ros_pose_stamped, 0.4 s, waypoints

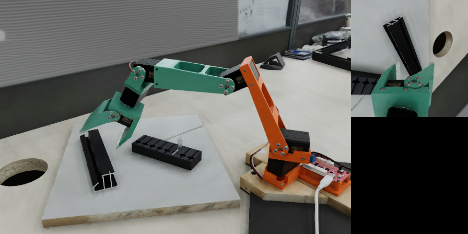R 265 -8 63, 48 -5 -88, 86 20 46, 45. Camera 53 400 298, 22 -88 -42, -97 -23 -1
pose: {position: {x: 0.2651, y: -0.0081, z: 0.0628}, orientation: {x: 0.617, y: 0.747, z: 0.135, w: 0.208}}
gripper: {position: 0.0451}

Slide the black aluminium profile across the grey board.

pose: {position: {x: 0.2745, y: -0.0080, z: 0.0400}, orientation: {x: 0.617, y: 0.749, z: 0.131, w: 0.203}}
gripper: {position: 0.0445}
